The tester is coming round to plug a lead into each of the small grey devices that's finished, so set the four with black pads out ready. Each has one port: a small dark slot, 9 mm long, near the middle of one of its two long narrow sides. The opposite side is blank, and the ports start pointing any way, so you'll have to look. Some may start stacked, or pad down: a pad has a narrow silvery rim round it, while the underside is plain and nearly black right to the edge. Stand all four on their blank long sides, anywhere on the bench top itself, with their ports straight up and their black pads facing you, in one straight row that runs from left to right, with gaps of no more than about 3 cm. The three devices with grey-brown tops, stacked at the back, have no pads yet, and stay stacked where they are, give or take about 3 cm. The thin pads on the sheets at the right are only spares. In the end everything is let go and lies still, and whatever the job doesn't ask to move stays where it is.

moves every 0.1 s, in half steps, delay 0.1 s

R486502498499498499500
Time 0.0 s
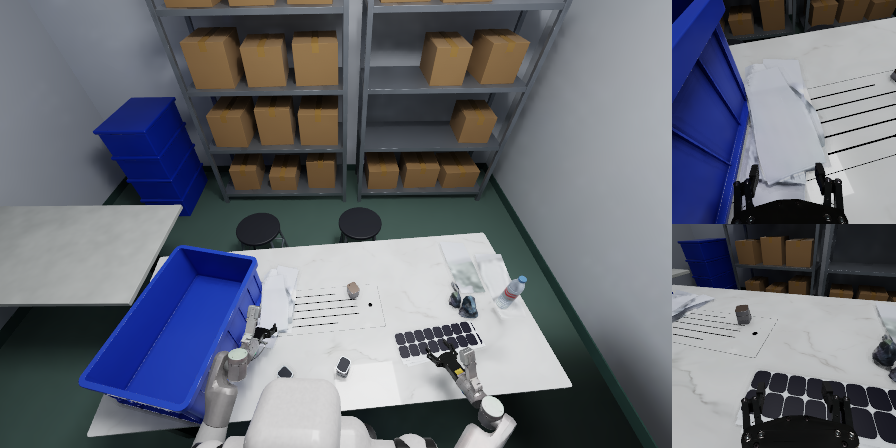C547 R592779351466529590594502535070e558766235 L424785378510561578599502485070e397772256

R474504495497494497500
R443510490493486493500e516478460
R420514485490482490500e521472448
R400522478486476489500
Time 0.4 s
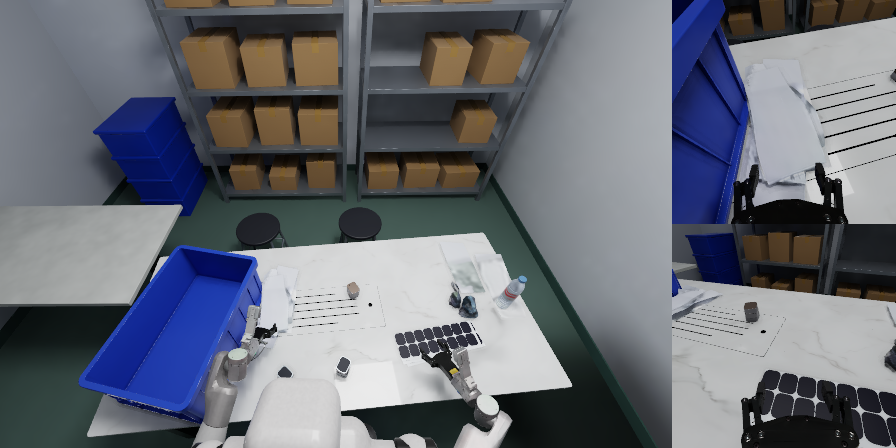C547 R582780350460533586591499542070e559764231 L424785378510561578599502485070e397772256

R393522476486474489500
R389518478487472488500
R389516478488472489500e529470469
R389516478488472489500e537470475
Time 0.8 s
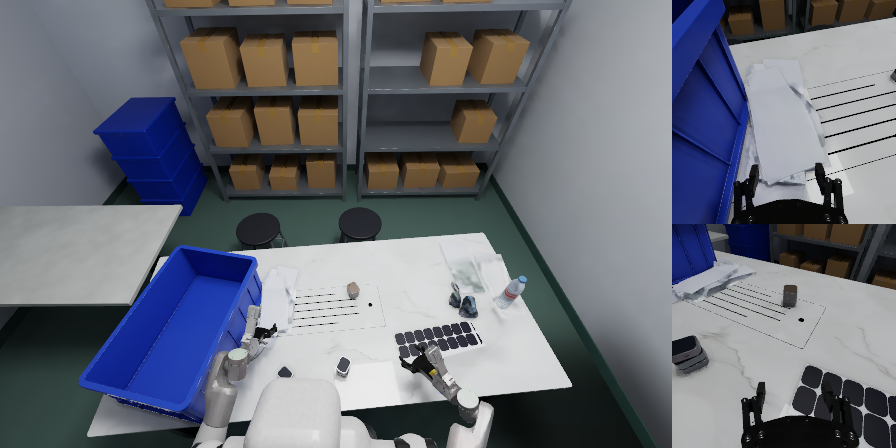C547 R560783346449544574581497558070e561760225 L424785378510561578599502485070e397772256

R387522474486472489500
R388518477490472490500
R390514479491470492500
R390514479490470493500e540492521
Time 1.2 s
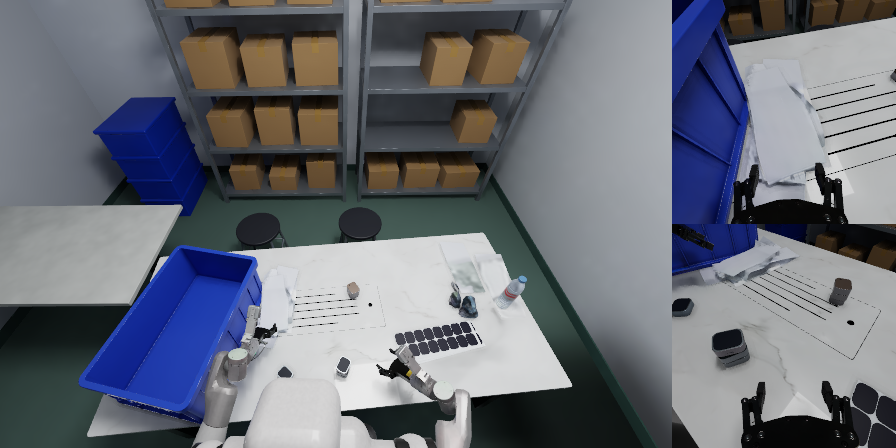C547 R537788341439554558568497573070e567757225 L424785378510561578599502485070e397772256

R391512482491470492500e542496531
R399512482491472492500
R406508486494474495500
R435504491498482496500
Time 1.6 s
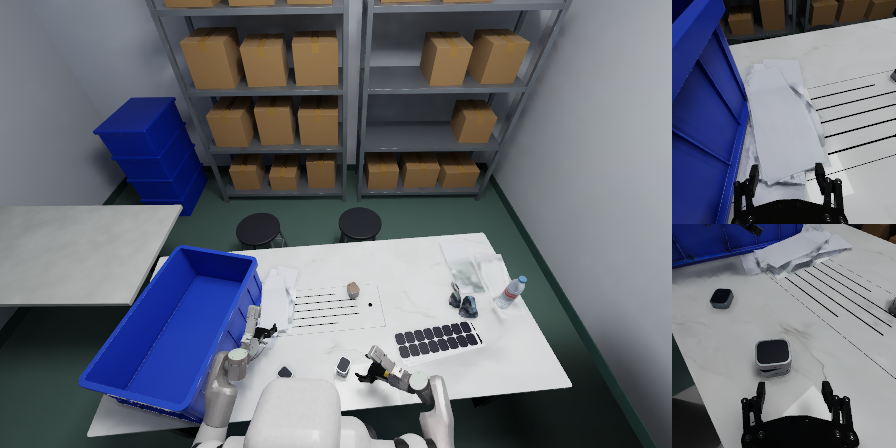C547 R517791337432561542552500585070e572758230 L424785378510561578599502485070e397772256

R457500496499488499500
R482500499
R496500502
hold
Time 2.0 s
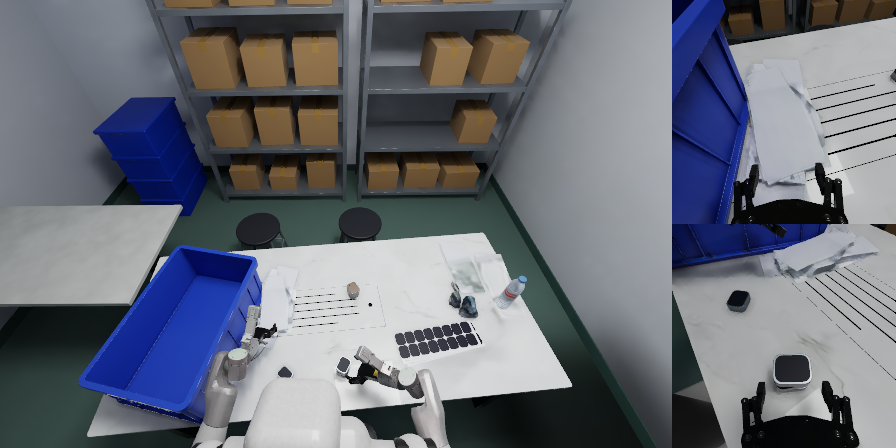C547 R511791336431561538548500588070e573759234 L424785378510561578599502485070e397772256

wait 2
R494508503
R486514506
R476522513
R469528518
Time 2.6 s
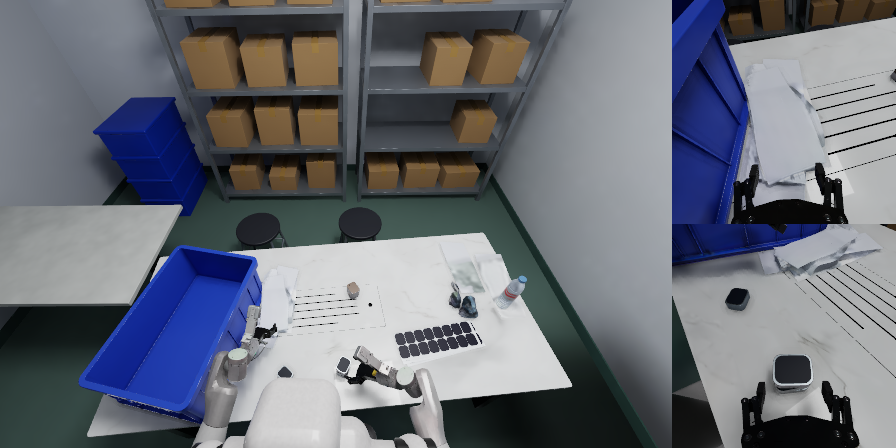C547 R509794337431562538548500588070e572760236 L424785378510561578599502485070e397772256

R469526518
R472520515
R482510510
R489504506
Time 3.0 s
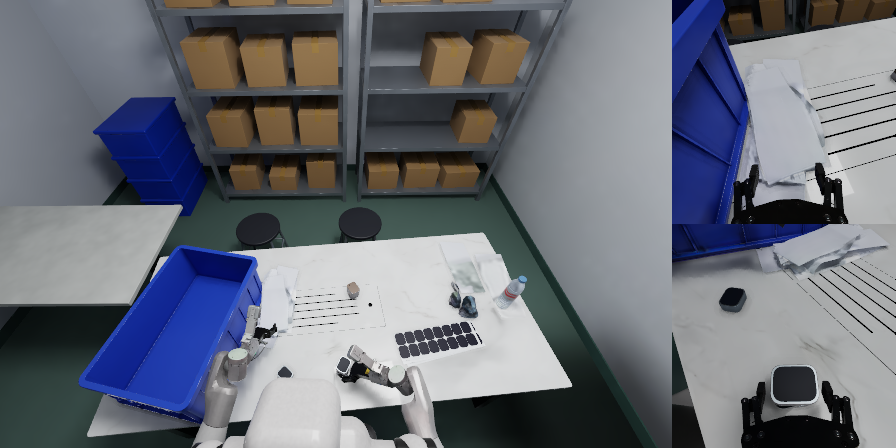C547 R504799340431562537548500588070e570762238 L424785378510561578599502485070e397772256

R496502504501500499476
R497500503501500499476
R497498503500500500485
R499498501500500500490
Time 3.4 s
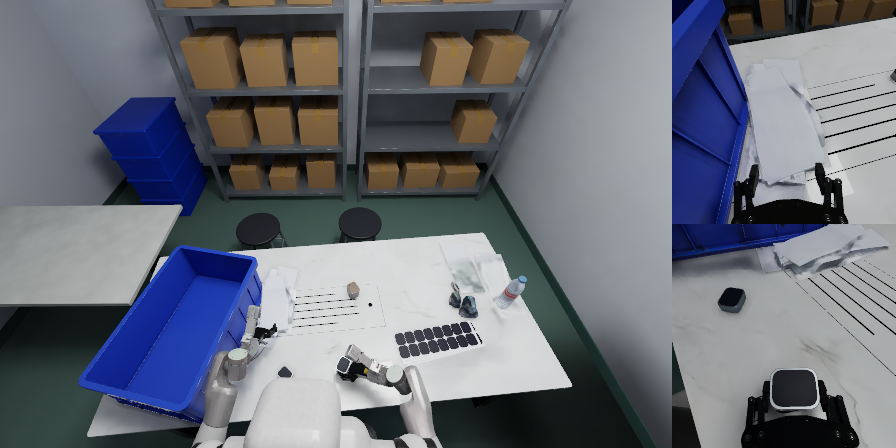C547 R503799340431562538548500588057e570763239 L424785378510561578599502485070e397772256

R499500501500500500490
R500500500500500500490
R500492500
R500484500
R502468504503498497490
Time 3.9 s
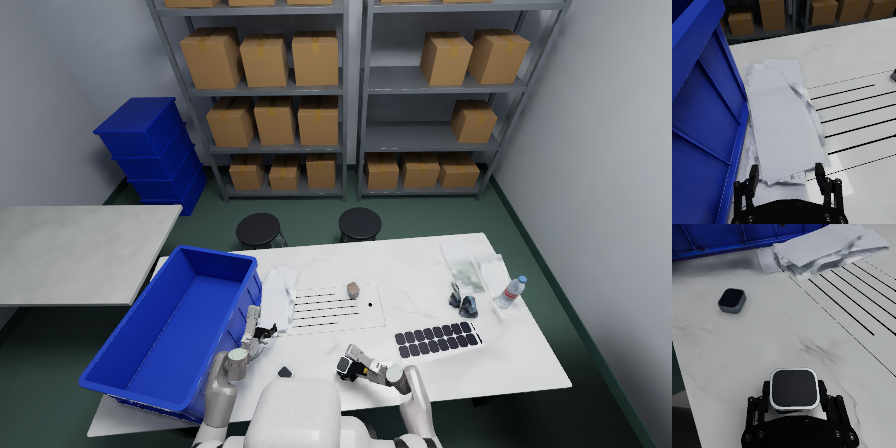C547 R503798340431562537548500588057e570763240 L424785378510561578599502485070e397772256

R505458510508496494490
R512460525523488481490
R518468536533480468490
R520480549543470458490
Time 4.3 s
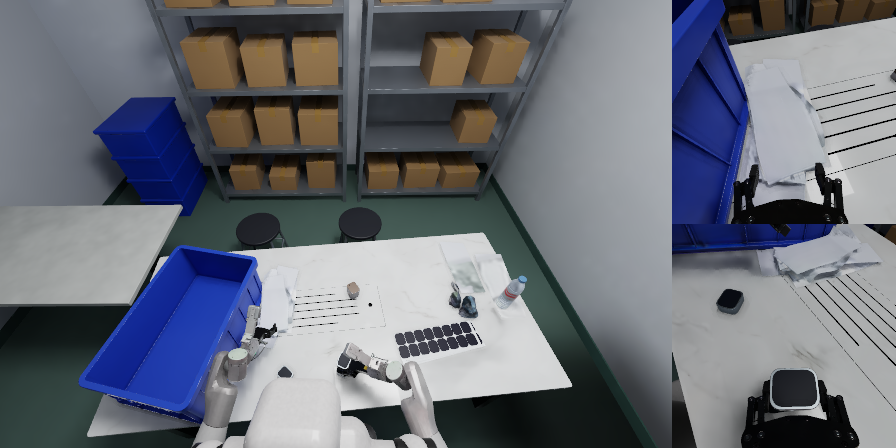C547 R505791344436565541539482590057e575761245 L424785378510561578599502485070e397772256

R524488559548464449490
R529496563546462445490
R529496563545460443490
R530498564541460442490
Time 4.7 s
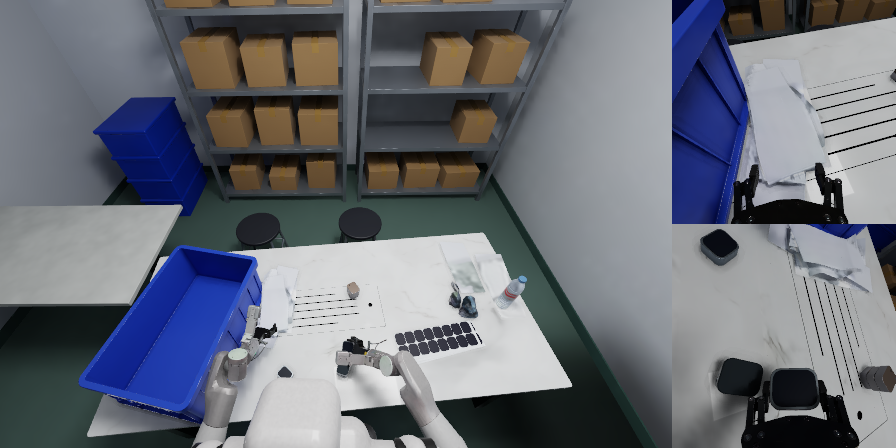C547 R511791356451572549500444583057e585756258 L424785378510561578599502485070e397772256

R530500564538458439490
R529502566535456440490
R529502566532458440490
R530504567529458437490
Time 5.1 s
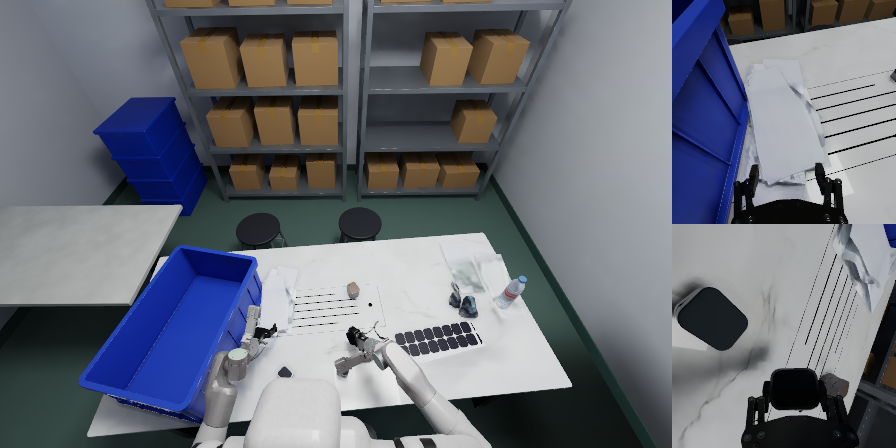C547 R516793368468577555449437559057e589751273 L424785378510561578599502485070e397772256

R527506564525456436490
R527508567519456436490
R525510567516456436490
R525512564514456439490
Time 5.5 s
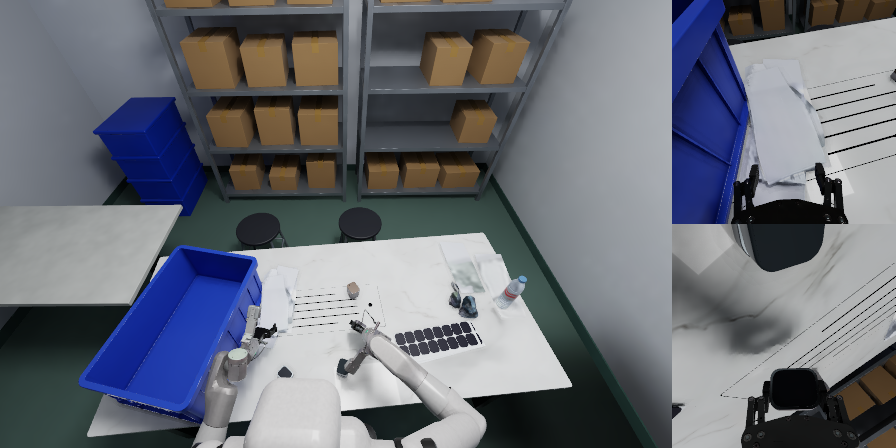C547 R523796380488580559410466527057e588747286 L424785378510561578599502485070e397772256

R522516559510458440490
R516518548506470456490
R508520535503480470490
R505518518502490486490
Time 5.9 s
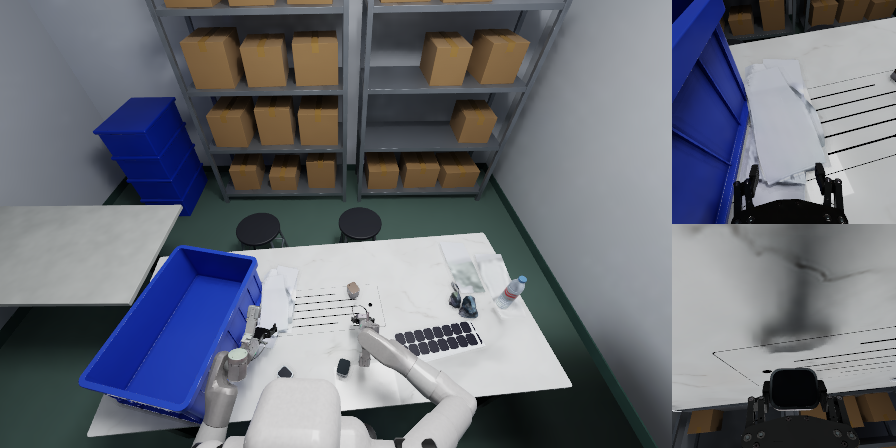C547 R527801389500579561400498503057e585744295 L424785378510561578599502485070e397772256

R499514507
R500506503
hold
hold
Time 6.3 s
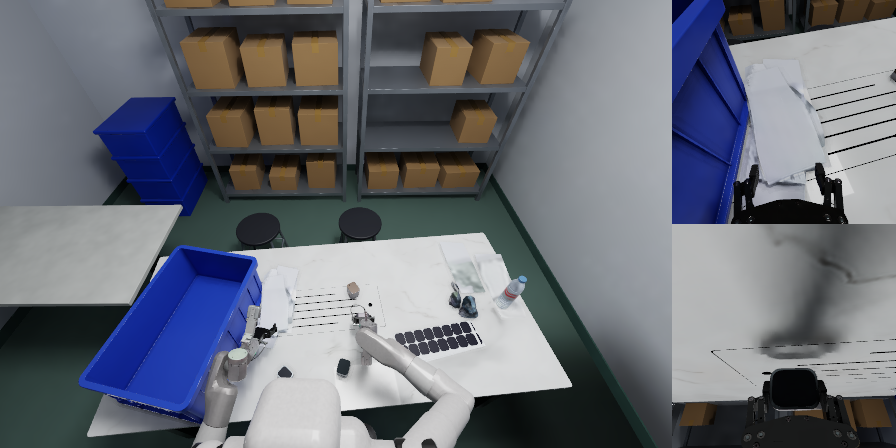C547 R527802390501579562400500502057e584744296 L424785378510561578599502485070e397772256

hold
R500510500
R500520500
R499528499
R499530499
R499522499
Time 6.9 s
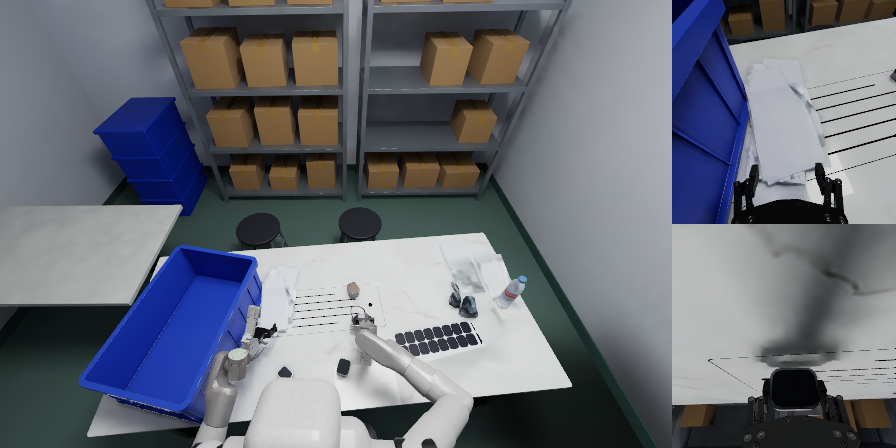C547 R527807391501578562400499502057e583745296 L424785378510561578599502485070e397772256

R500512497
R500508497499500499514
R500508497499500499511
R500506497499500499508
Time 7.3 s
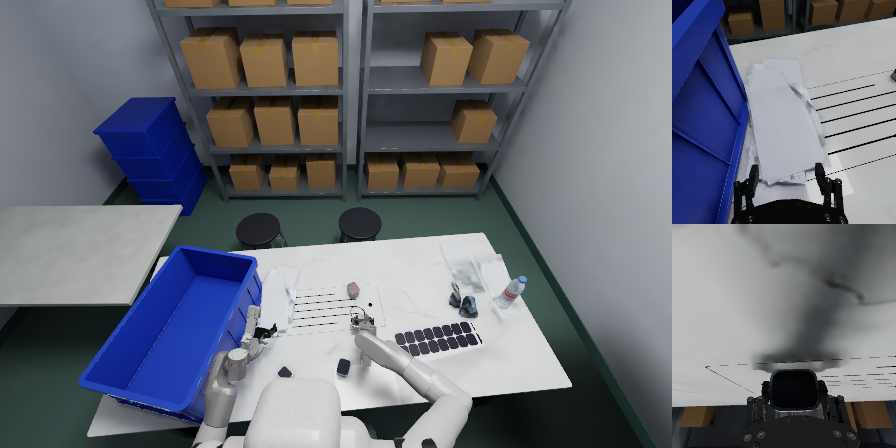C547 R527808391501578562400500502067e583746296 L424785378510561578599502485070e397772256

hold
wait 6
R500492497
R500484494
R501466490
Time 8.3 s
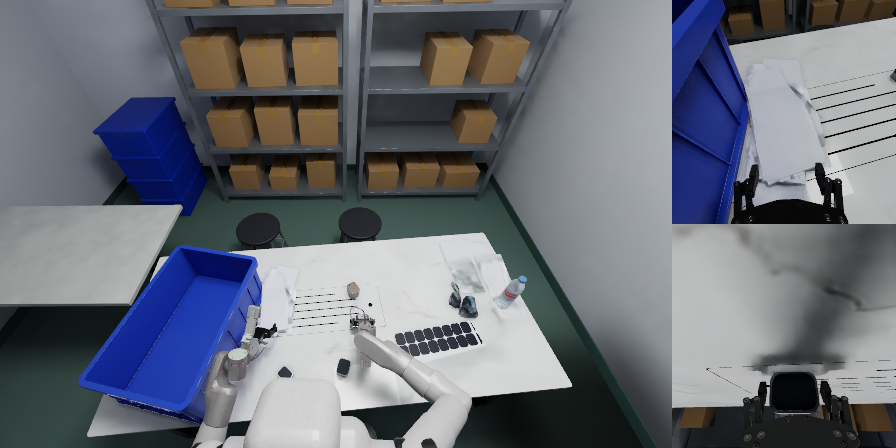C547 R526807390501579561400500502067e583746295 L424785378510561578599502485070e397772256

R502452486
R498448479499506510500
R495452473496512519500
R492468459493526534500
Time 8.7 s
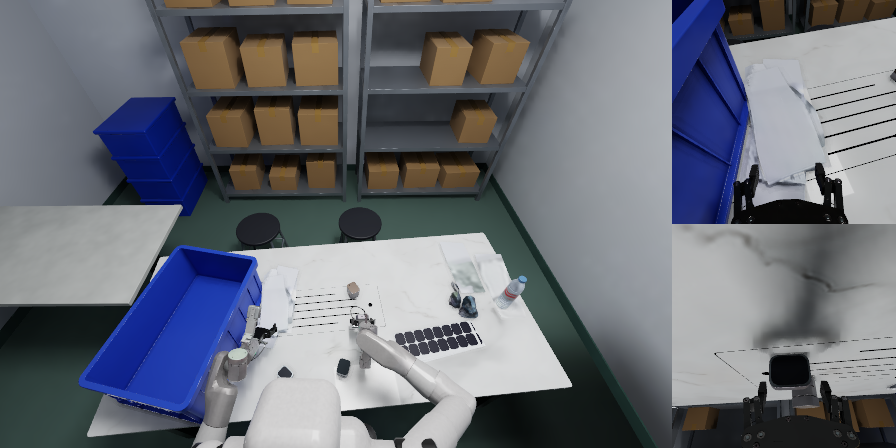C547 R526798385499580560400494506067e585745293 L424785378510561578599502485070e397772256

R486482448489538547500
R487494438482546551500
R484500435476548554500
R482500434473550555500
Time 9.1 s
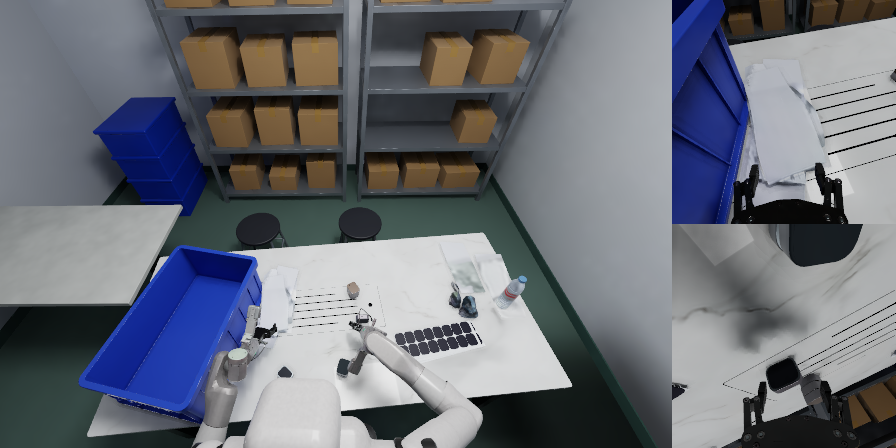C547 R521796373485584552417461539067e588747285 L424785378510561578599502485070e397772256

R484502433469552553500e517502456
R482502434466552551500e519498460
R488498440467552546500
R484498435463552545500
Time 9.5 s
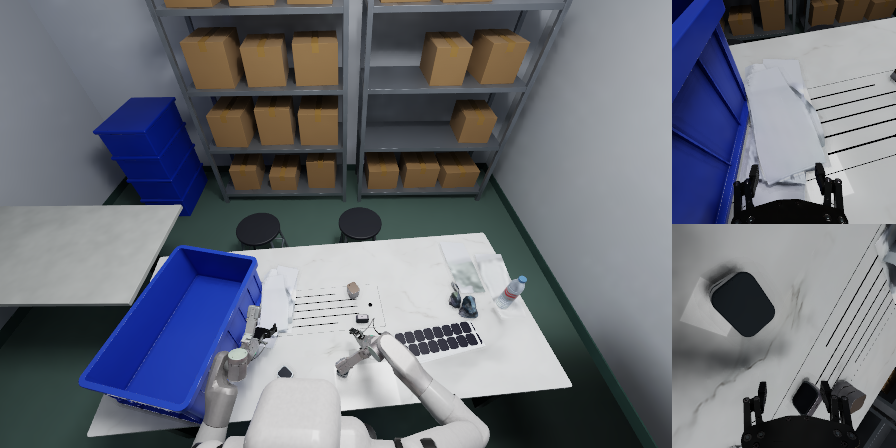C547 R517795360469587540458450576067e590750276 L424785378510561578599502485070e397772256

R481502433459552544500
R480500434456552541500e506502464
R480500434453552538500e507498466
R490500444456546530500
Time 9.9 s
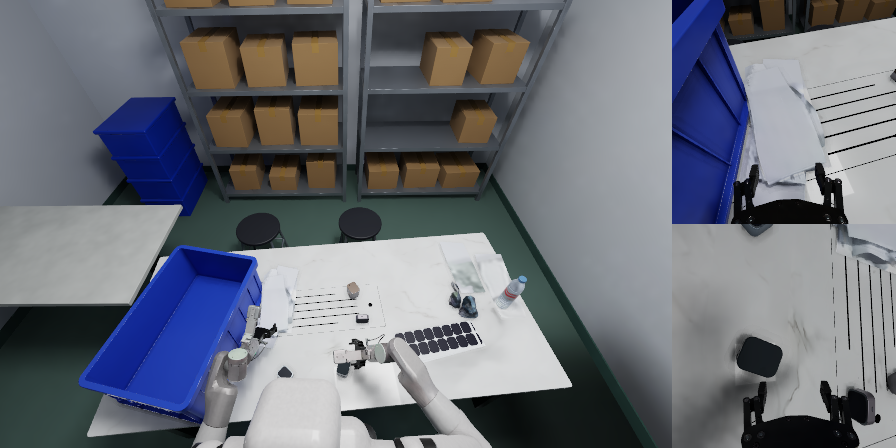C547 R512795346455586525504474596067e589752267 L424785378510561578599502485070e397772256

R486500448458542527500
R487500461471530519500
R489500473481520512500e508494488
R495500487489510506500e514486500
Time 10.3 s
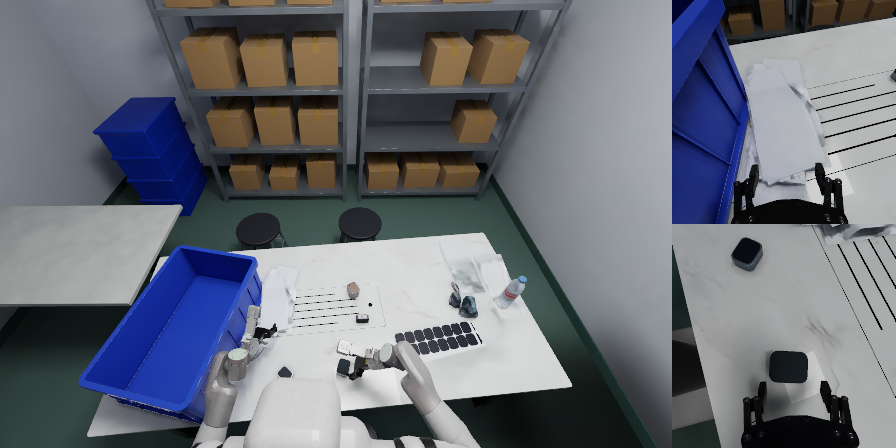C547 R509795338446583517530499596067e588754263 L424785378510561578599502485070e397772256

R506500500
R504498504
hold
hold
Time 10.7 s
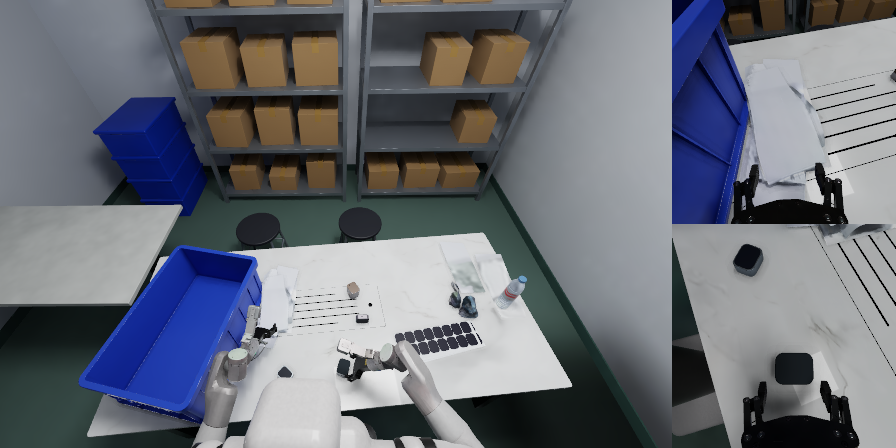C547 R509795337447583516530500595067e588753263 L424785378510561578599502485070e397772256

R499508504
R495516506501502499500
R483530509
R476540508501502501500
R476536508
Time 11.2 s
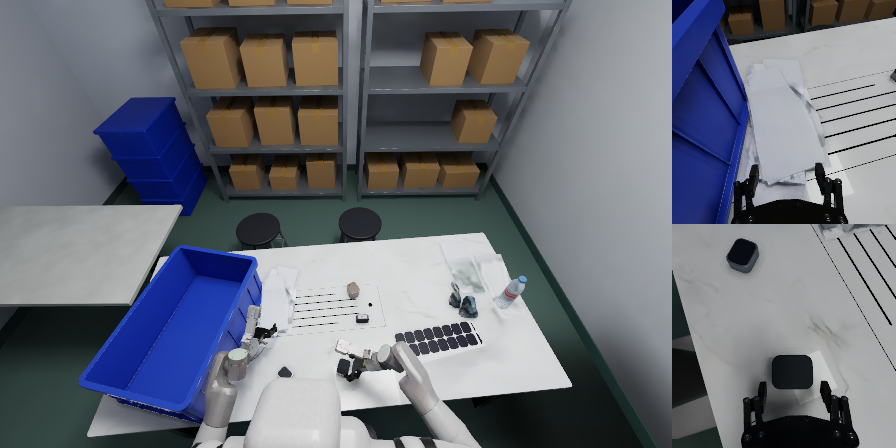C547 R507801339448583518531499595067e587755263 L424785378510561578599502485070e397772256

R479530505e490508507
R486518503e497502509
R492508503
R496504504500500500479
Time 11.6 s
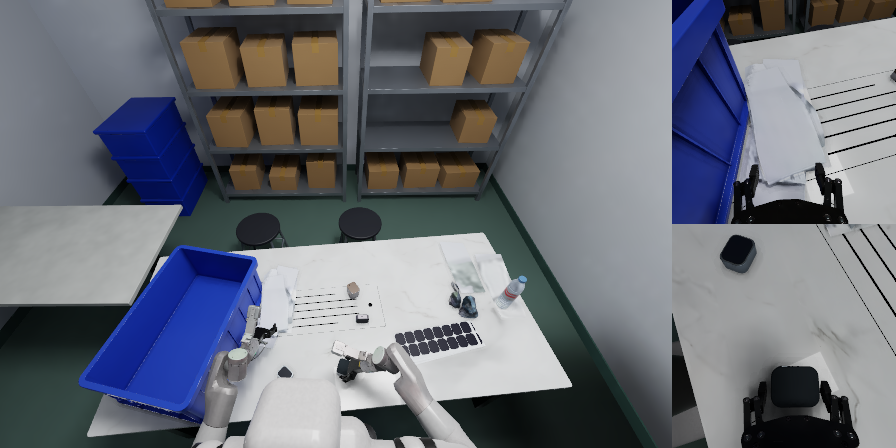C547 R504805340447583518531500595067e585757264 L424785378510561578599502485070e397772256

R497502503500500500479
R499500501500500500487
R499500501500500500490
R499500501500500500490
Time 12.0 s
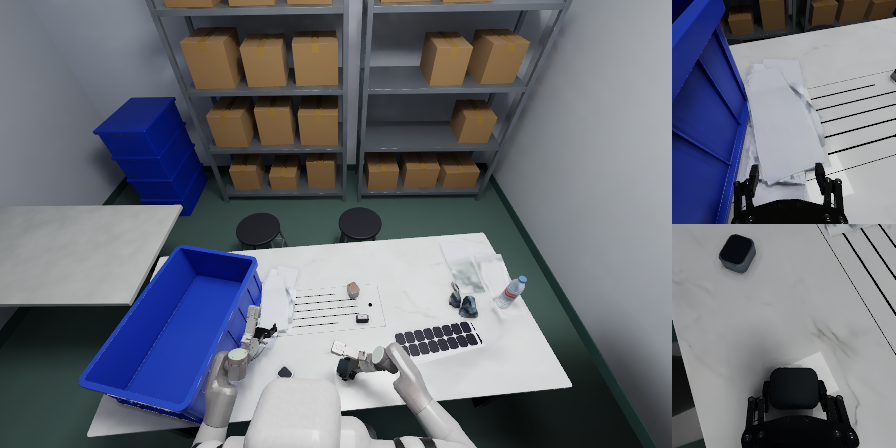C547 R504805340447583518531500595057e585757264 L424785378510561578599502485070e399773257

R499500501500500500490
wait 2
R500492500 L511494500498498493500
R500482500 L523490499498496484500
R502462504506498503490 L545476501496490469500
R505450510511494505490 L561468502490486458500
R509448520524486506490 L574458506490486452493e558514538
